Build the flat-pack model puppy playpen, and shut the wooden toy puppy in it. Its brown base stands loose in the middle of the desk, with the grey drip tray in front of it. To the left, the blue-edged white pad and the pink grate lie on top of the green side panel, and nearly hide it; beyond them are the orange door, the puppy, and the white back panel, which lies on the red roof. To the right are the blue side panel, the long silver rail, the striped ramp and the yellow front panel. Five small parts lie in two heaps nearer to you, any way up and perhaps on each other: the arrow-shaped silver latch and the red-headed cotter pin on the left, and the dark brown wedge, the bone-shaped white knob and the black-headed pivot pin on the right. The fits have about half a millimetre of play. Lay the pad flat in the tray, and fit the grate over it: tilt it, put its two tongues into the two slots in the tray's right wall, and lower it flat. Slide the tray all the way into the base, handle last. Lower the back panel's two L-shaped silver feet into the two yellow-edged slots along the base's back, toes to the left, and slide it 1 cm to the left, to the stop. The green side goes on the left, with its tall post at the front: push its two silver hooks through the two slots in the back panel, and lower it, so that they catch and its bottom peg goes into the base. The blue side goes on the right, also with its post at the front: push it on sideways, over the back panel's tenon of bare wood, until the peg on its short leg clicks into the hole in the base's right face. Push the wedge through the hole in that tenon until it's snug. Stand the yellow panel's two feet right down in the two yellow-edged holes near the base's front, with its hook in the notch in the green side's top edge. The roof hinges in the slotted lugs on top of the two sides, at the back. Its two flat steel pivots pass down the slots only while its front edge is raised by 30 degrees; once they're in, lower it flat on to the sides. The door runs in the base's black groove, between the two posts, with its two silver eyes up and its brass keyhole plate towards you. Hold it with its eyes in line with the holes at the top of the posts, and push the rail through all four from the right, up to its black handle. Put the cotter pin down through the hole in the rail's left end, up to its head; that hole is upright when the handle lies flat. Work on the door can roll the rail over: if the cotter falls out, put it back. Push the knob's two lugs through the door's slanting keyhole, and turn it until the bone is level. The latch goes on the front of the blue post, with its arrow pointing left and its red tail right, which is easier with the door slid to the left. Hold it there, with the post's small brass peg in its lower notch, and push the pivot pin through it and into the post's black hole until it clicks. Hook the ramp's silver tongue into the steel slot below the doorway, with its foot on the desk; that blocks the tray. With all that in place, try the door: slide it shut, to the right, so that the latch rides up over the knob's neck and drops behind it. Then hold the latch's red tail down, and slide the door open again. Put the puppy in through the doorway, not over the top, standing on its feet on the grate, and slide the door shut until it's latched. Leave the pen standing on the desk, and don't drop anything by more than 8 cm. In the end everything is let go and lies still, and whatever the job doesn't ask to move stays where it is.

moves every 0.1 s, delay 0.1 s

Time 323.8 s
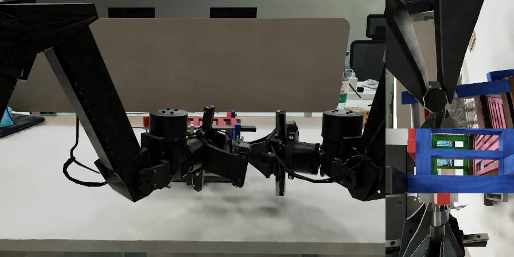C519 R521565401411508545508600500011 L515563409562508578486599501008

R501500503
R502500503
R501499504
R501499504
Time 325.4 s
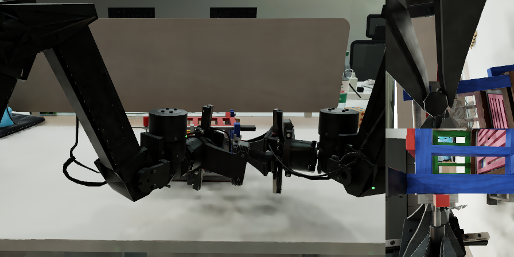C519 R519565402409507540508600500011 L514562410561508579486599501008

R507500516501506500490 L503501497
R500500500500500500490 L503501496
R500500500500500500490 L503501496
L503501496
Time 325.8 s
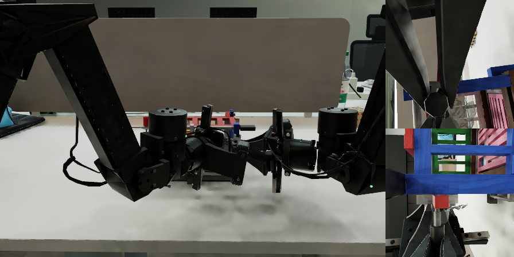C519 R519565402408507538508600500011 L514562411561508579486599501008

L503501497
R501500502 L502501498
R501500503 L501501498
R501500503 L501501498
R501500503 L502500500
R501500503 L503500502
R501500503 L504500503500500500493
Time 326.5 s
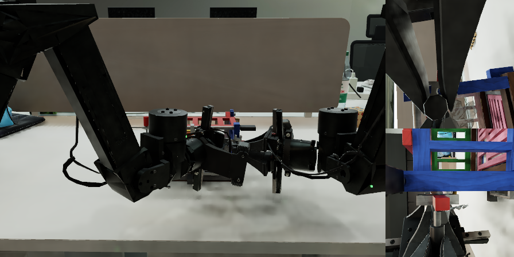C519 R519565402408507537508600500011 L514562410561508579486599501008

R501500502 L504501504
L502501503
L500501503
L500501502
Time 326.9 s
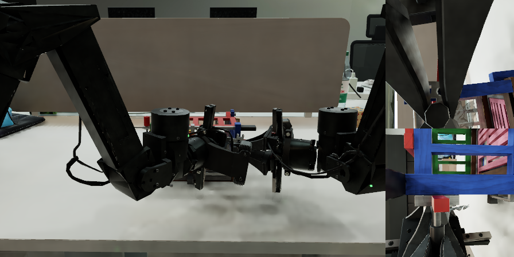C519 R519565402408507538508600500011 L515562411562508578487599501008

L500501502
L500501503
L500501502
L499501502
L499502502
L499501501
L499501501
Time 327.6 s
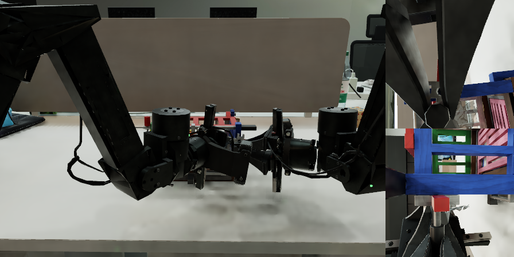C519 R519565403408507539508600500011 L515562411562508578487599501008

L499501501
L499501501
L499501501
L499501501
hold
L499501501
L499501501
L498501501
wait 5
R499501495
R499501491
R506500491
R511497494502500500490 L500497501
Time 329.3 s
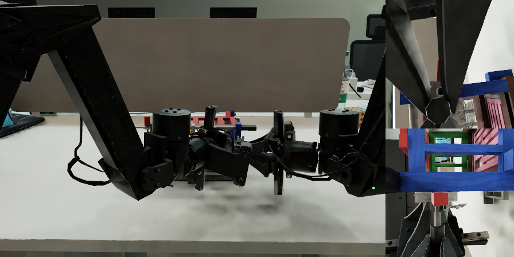C519 R520566402409508541508600499011 L515563411562509578486599500008

R513498496502501500490 L500497501
R511498496 L500497501
R509498496 L500497501
R504498496 L500497501
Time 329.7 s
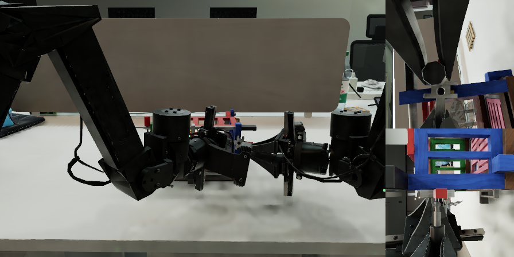C519 R525566402410508544508600499011 L515563411561509578486599500008

R503498496502498499490 L500497501
R505498496502499499490 L500498501
R506499496 L499498501
R507501496500499500490 L500498500
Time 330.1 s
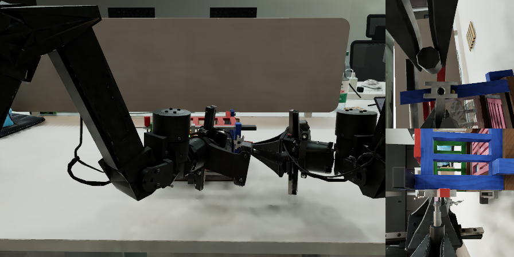C519 R527565402411508544509600500011 L515563411561509578486599500008

R504500496
R500499496
R499499496
R498499496
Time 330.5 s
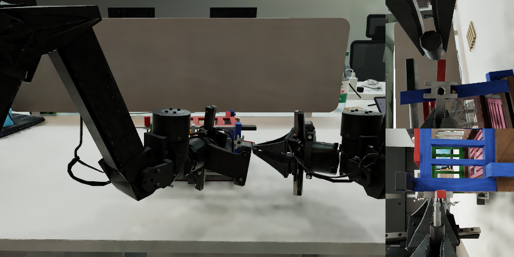C519 R530566402411508545509600499011 L515563411561508578486599500008

R498499496
R498499496
R499499497
R499499498
hold
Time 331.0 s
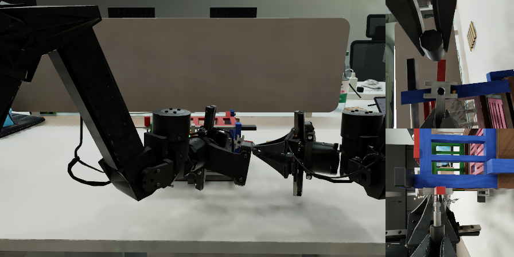C519 R529566401411508544509600499011 L515563411561508579486599501008

hold
hold
R495499499501499500490 L498500501
R490499499501498500490 L497500501
R492500500 L498500501
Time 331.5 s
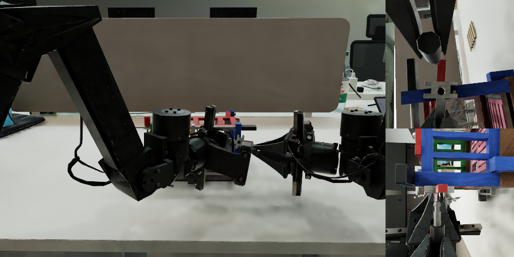C519 R528565401410507543509600501011 L515563411561508579486599501008

R494501502500499500490
R494502503
R493502503
R493502503499500499490
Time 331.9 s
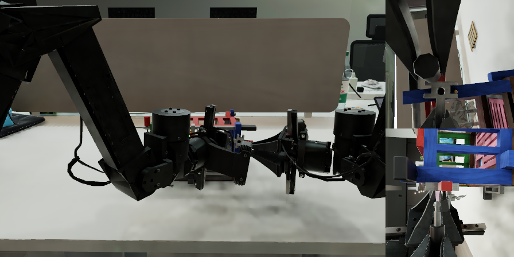C519 R525565401409507541508600502011 L515562411561508579486599501008

R494503503499499499490
R495503503
R496503503
R496504503
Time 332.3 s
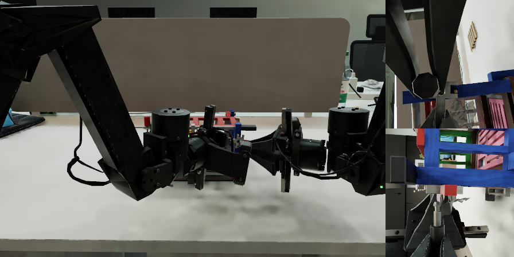C519 R523564401408507539509600503011 L515562411562508578486599501008

R498504503
R500504502
R501504502
R500504502
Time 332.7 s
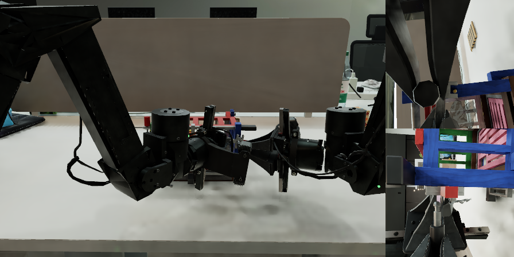C519 R522564401408507539509600503011 L515563411562508578486599501008

R500502501
hold
hold
hold
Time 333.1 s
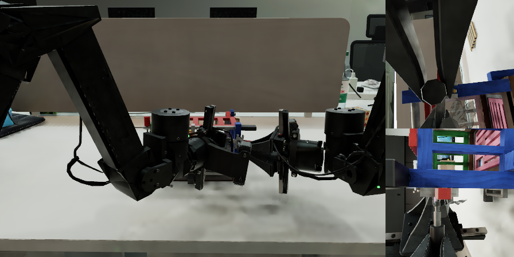C519 R522565402408508539509600502011 L515563411562508578486599501008

hold
R500500500 L499500500
R501500500 L498501500
R502501501
R502501501
R501500501
R500500501
R500500502
